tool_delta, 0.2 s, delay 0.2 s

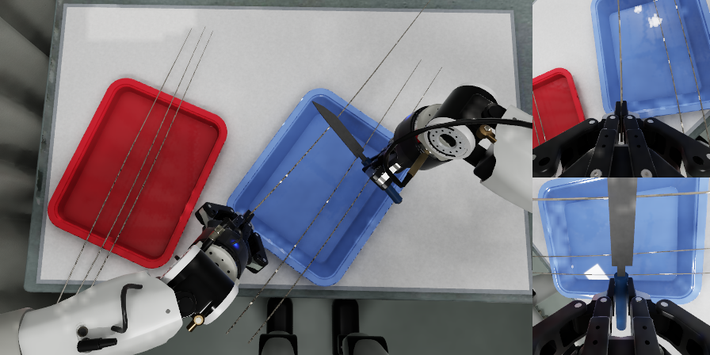R 167 675 119, -28 95 -10, 62 26 74, 15. L -39 689 38, 22 87 44, 70 17 -69, 4. Camera 837, -1 99 15, 100 1 0

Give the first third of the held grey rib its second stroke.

R491454467485493503485 L430515499497511491498
